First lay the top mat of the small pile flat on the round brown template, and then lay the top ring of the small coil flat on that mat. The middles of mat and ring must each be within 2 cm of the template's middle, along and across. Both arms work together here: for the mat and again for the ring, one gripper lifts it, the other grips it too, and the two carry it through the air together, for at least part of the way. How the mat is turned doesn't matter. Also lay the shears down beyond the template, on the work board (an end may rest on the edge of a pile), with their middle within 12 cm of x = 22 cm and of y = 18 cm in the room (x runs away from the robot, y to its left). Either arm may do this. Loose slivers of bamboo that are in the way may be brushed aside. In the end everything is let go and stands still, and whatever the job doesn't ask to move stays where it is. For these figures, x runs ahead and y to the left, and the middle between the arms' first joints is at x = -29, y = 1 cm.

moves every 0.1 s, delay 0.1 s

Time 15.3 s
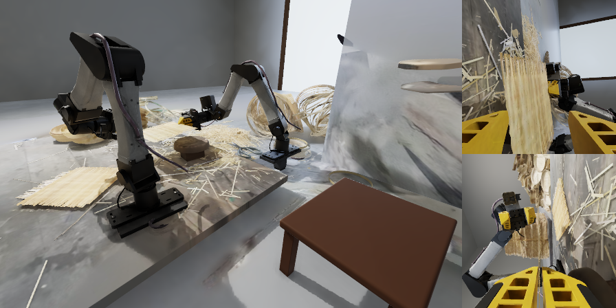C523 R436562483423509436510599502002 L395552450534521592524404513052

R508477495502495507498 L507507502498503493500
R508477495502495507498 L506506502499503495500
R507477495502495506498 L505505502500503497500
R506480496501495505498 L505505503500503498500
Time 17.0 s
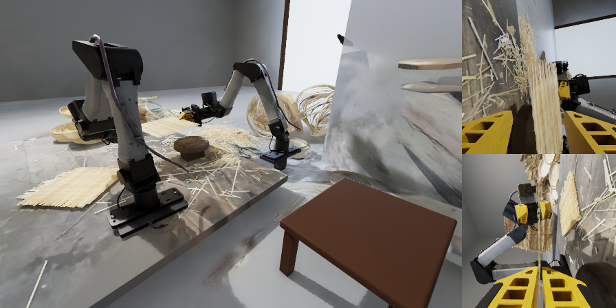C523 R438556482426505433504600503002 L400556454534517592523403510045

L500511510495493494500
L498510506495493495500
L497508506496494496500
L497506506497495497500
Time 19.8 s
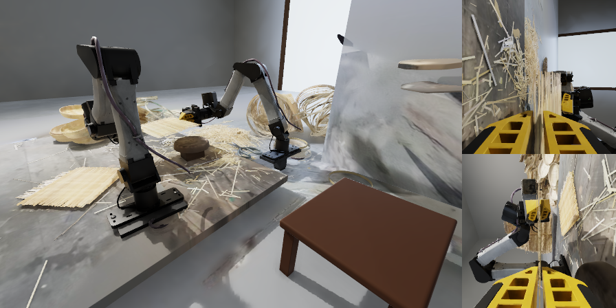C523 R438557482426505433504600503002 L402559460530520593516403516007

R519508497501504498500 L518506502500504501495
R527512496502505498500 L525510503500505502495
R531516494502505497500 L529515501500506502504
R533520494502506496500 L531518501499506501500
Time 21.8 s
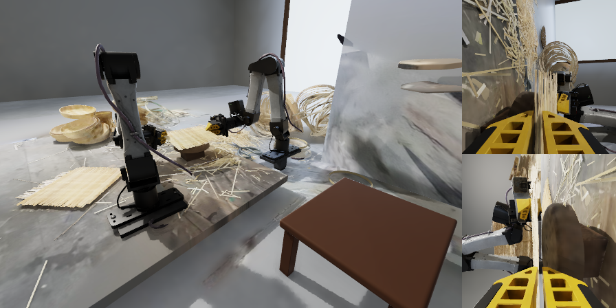C523 R468569479414513451510599509003 L427569466549518585519402509006

R502518498499500496500 L505514495
R502517498499500496500 L505513494
R501516498499500496500 L504512494
R501515498499499496500 L504511494
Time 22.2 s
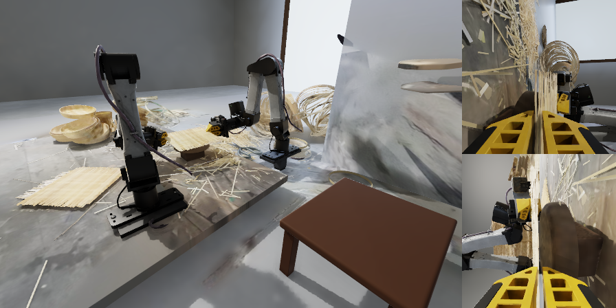C523 R469570479414513451510599509003 L427571466550518585518402510006

R501514498499499496500 L504510494
R501514498499499497500 L504510494
R501514498499500496500 L504510494
R501512498499500497500 L503508495
R500507499 L502504498
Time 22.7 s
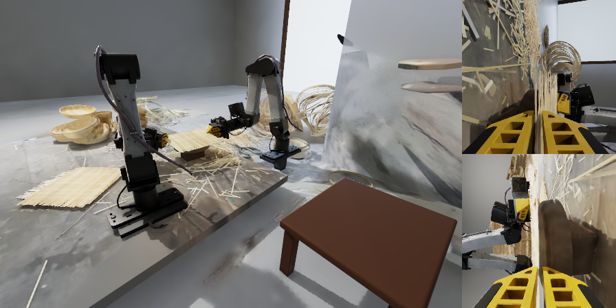C523 R469572478414514450512599508003 L428573465549519585518402512006

R500505500 L501502499
R500502501
hold
hold
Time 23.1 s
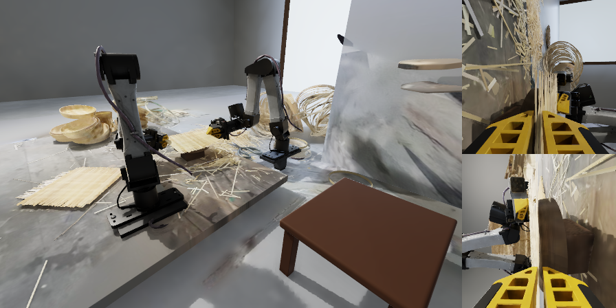C523 R469574478415515450512599508003 L428574465549520585518402513006

R500501501500501499507 L500499500501500501539
L500499500501500501539
L500499499500500500520
hold
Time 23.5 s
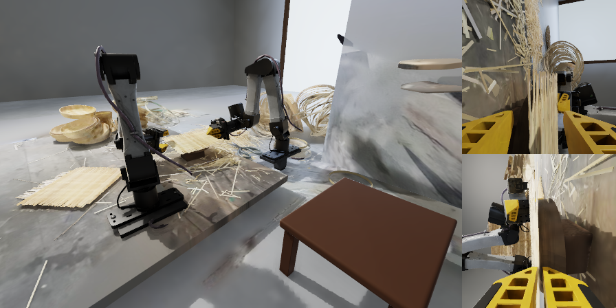C523 R469574478415515450513599508003 L428573465548520585521403511043

R499499500500500500540
R499498500500500500540
R500496499500499502521
R500495498
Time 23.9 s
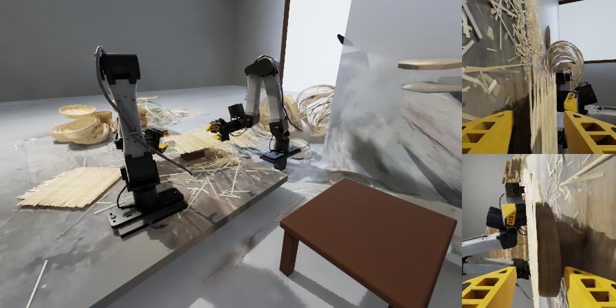C523 R469575479414517453515599508043 L428574465548520585521403511044

R500495498
R501497497
R503498499 L498498499
R504498501 L496498497
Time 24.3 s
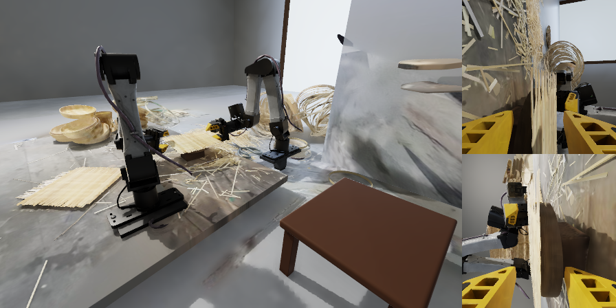C523 R469574479414516452514599509043 L428574465548520585520403512044

R510499504 L491498494
R515500508500499499500 L486497490
R518500509502498499500 L483495489
R518493509506496502500 L484493489503502502500
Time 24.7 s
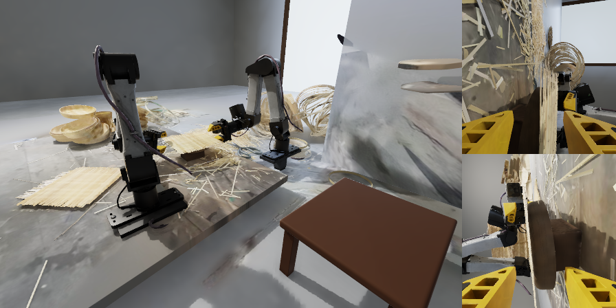C523 R472576481414518452518598504043 L426575463548522585517403515044

R516490508509495504500 L488491491504503503500
R512487508512495506500 L490488494505503504500
R507485509514494508500 L491485497506503504500
R504483512515495509500 L490484498506502504500
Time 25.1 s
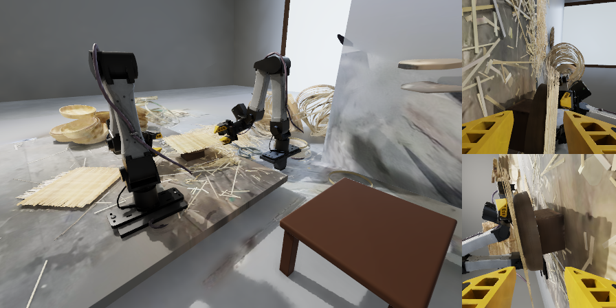C523 R479579482417524449527596503043 L423575459548523585515403518044

R503484513515495509500 L490484500506502505500
R503484512515495509500 L491484501505502505500
R503485513515494508500 L491483501505502506500
R503484513515494508500 L491482502505502506500
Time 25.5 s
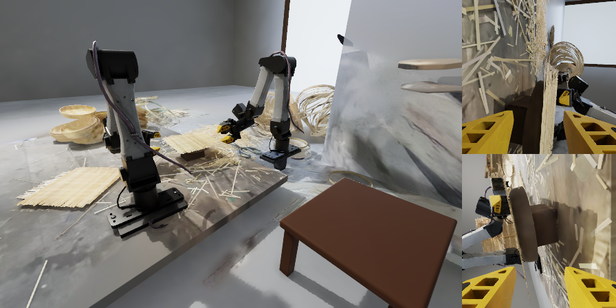C523 R483579483420529447529595507043 L422574457549524584515403519044

R503484515517494509500 L491480502505502507500
R503485515518494509500 L492480502505502507500
R504486516518494508500 L493479501505502508500
R506488517519494506500 L493478501504502509500
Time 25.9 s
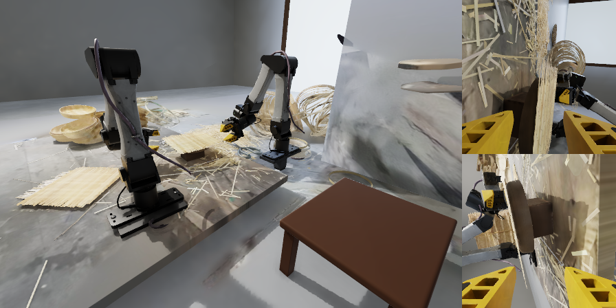C523 R487578484423533445532594512043 L421571456550527583515404522044

R509490519520494505500 L495478501502502510500
R511493519520493503500 L495477502501502512500
R514495520521492502500 L498478501499502515500
R516497521521491501500 L500478501498503516500
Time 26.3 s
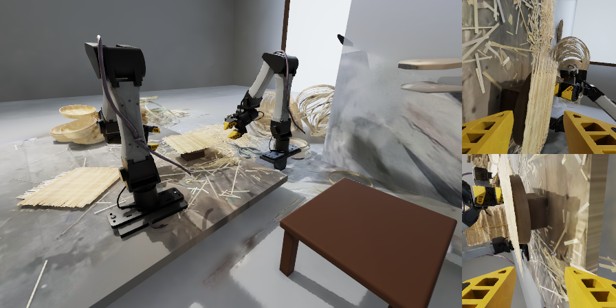C523 R493576487427540444533592522043 L423568453551534579517406529044

R520500522522490499500 L502478501496504518500
R523501523522489497500 L504478502495504519500
R528502524524488495500 L505477500493505520500
R532503525524487493500 L506477499491505521500
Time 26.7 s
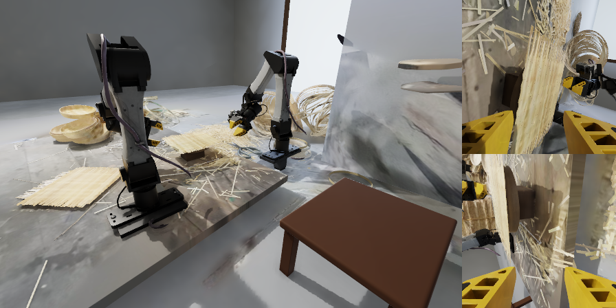C523 R500575491434551445536586536043 L427564449550549571526413541044

R536503526525486491500 L507476498489505522500
R539502527525485490500 L507476497487504522500
R541501527526484489500 L507477496486504522500
R543500527526484488500 L506477496485503522500
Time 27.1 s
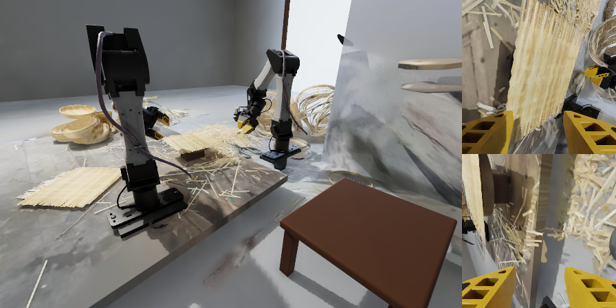C523 R512576497446567449540574554043 L434558445547569555542427554044

R544499527526484488500 L507479496485502521500
R545498527525484487500 L507480498485500520500
R545497527524484486500 L511485502484496518500
R546496527523484485500 L515490507484492516500
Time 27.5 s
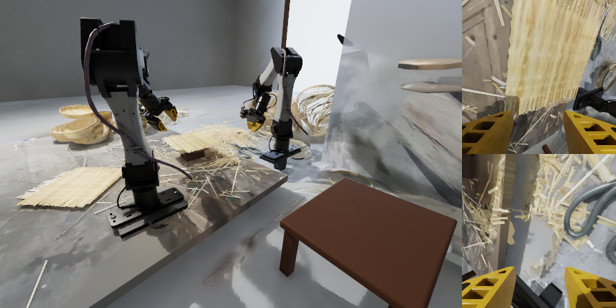C523 R525578504461583459540555573043 L441551441537585537558448563044

R546495527523485485500 L521495513484488515500
R547495526522485485500 L524497517485484514500
R547494527522485484500 L527499519486481514500
R548494528522485484500 L528499519487479514500
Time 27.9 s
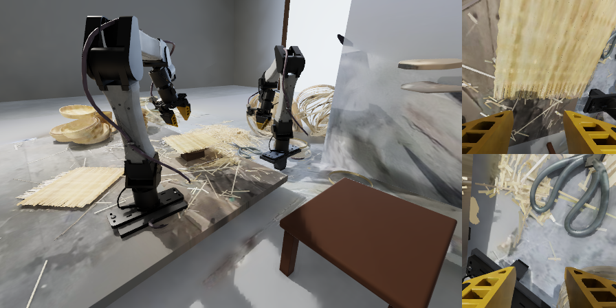C523 R539578510478593472537534586043 L452550442524595520561469573044

R548494528522486484500 L528499520488479514500
R548494526520486484500 L529499521489479513500
R547498522515488486500 L525499520491481512500
R546502518510489489500 L522499518493483510500
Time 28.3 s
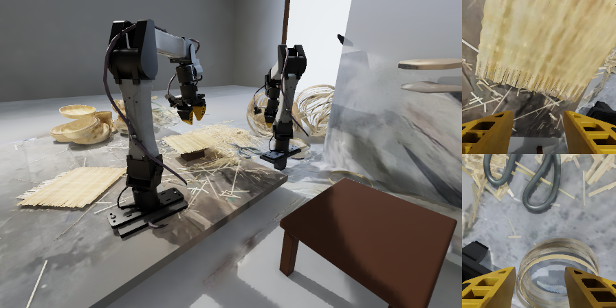C523 R553578520493600493530509595043 L464550446509599506553491584044

R545508515505492492500 L514499515497487508500
R543512512501493495500 L508499513500490506500
R541515511498494496500 L502500510501494504500
R540515513498494497500 L500500508501496503500
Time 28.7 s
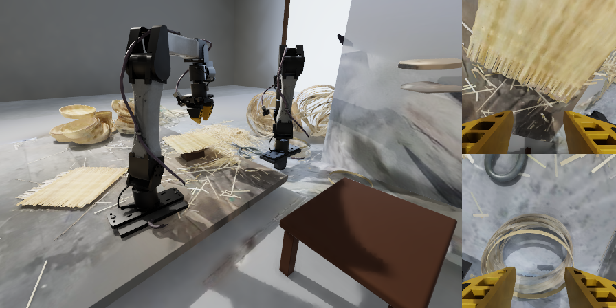C523 R567580526500600500527500596043 L469550448502600500544499590044

R537511516500495498500 L499501507501498503500
R534506518501495498500 L500501507
R530502519502496498500 L500501507
R520499515502496498500 L500501507
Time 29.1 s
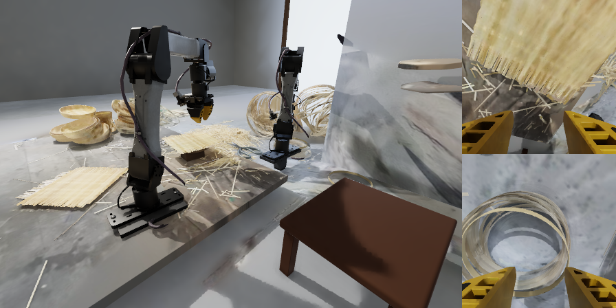C523 R578586528500600497525502597043 L469550448501600501542499591044

R518499513502497498500 L500501505
R517499512502497498500 L499501503
R518499513502498498500 L500500502
R516499512502499498500
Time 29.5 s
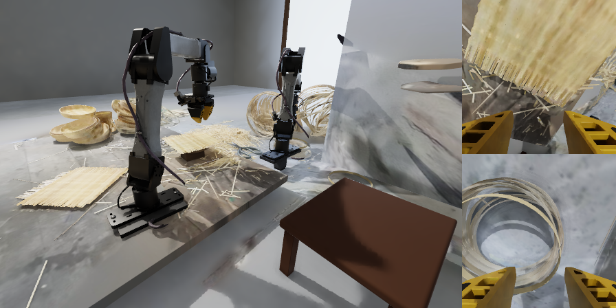C523 R582587530500600498523502597043 L469550450500600501542499591044

R515498512502499498500
R514498511
R514498511
R514498511
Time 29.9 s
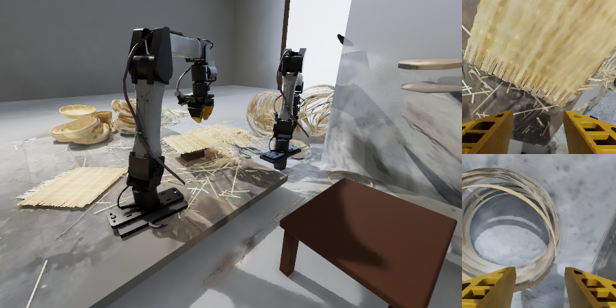C523 R585588532500600498523502597043 L469550450499600501542499591044

R514498511
R511497510
R509496509
R508496508
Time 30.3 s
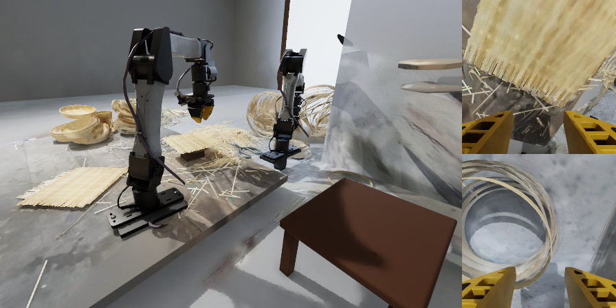C523 R587589533500600498523502597043 L469550450499600501542499591044

R508496508
R508496508
R508496508
R506497505
R504498502
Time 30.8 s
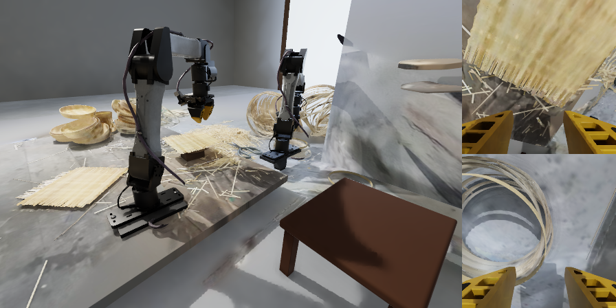C523 R588588534501600499523501597043 L469550450499600501542499591044

R502499501
hold
hold
hold
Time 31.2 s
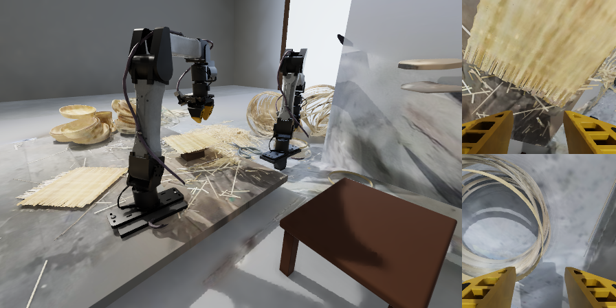C523 R589588535502600500522500597043 L469550450499600501542499591044

hold
R498507497498500501500
R496513493496500502500
R495522492496500502500
R494525491496500502500
R492524487495500502500
